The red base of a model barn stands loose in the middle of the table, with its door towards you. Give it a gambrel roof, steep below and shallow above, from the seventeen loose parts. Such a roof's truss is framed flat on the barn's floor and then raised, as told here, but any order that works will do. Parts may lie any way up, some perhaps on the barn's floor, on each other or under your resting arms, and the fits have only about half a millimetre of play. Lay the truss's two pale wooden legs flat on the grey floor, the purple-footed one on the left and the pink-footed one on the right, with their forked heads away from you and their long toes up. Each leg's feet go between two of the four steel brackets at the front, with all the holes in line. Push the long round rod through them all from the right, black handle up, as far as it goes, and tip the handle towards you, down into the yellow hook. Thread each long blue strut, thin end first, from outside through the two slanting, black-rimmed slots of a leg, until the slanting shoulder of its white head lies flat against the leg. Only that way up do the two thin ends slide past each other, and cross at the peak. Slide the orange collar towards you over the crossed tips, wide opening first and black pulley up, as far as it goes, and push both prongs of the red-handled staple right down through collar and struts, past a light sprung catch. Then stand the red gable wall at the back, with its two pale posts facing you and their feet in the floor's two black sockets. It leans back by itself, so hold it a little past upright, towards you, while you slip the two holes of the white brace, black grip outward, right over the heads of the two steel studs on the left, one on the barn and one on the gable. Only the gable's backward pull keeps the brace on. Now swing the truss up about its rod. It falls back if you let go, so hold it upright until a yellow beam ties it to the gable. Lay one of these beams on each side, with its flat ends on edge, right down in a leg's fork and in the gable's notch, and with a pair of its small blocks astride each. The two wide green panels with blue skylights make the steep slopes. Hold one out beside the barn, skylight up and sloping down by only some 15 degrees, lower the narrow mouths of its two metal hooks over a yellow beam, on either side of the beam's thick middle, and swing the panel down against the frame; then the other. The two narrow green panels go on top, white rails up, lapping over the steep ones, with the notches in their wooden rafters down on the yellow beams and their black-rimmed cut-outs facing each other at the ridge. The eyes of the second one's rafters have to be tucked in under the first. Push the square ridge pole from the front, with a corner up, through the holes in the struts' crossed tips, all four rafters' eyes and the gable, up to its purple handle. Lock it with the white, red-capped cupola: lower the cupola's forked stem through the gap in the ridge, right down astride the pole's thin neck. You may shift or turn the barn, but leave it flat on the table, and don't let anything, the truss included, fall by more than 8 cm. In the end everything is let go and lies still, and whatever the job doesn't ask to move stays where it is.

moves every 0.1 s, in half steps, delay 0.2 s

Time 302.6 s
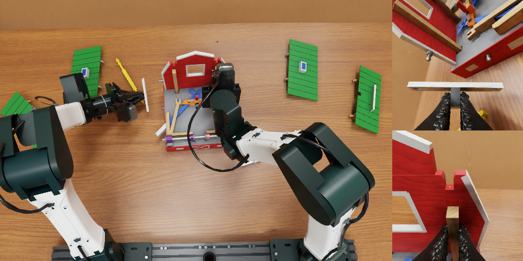C569 R514663355492520598600500508010 L459681347584532543505576435009

R504502489 L521506501
R503500491 L521502501501498503492
R503500491 L521500501503500503492
R503500491 L523498502504500501492
